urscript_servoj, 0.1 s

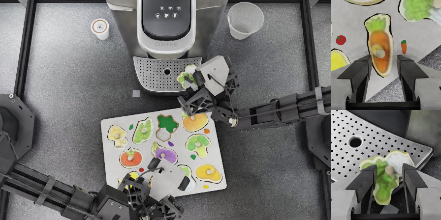R joints 1 15 41 -92 45 137, 146 -61 54, 70 43 -57, 52 -85 0, 28. L joints -28 29 2 21 65 -96, -141 37 26, 33 -9 -94, -51 -85 -10, 28. Camera -138 -1 792, 25 1 -97, 0 -100 -1
servoj([0.0154, 0.2559, 0.7104, -1.6104, 0.7920, 2.3832]) # right
rq_move(155) # right
servoj([-0.4808, 0.5029, 0.0383, 0.3618, 1.1289, -1.6700]) # left
rq_move(156) # left

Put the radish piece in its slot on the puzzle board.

servoj([0.0124, 0.2547, 0.7126, -1.6172, 0.7883, 2.3847]) # right
rq_move(255) # right
servoj([-0.4849, 0.4737, 0.0318, 0.3643, 1.1641, -1.6562]) # left
rq_move(154) # left
